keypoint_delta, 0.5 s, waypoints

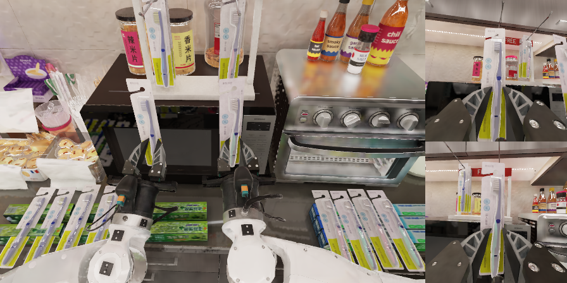R 50 392 426, -4 -23 97, 100 -2 4, 21. L -136 399 432, 12 -36 92, 99 -4 -14, 20. Camera 696, 0 68 74, 100 0 0

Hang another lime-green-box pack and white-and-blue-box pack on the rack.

R505375511514490498473491497 L504372517494488494535486490
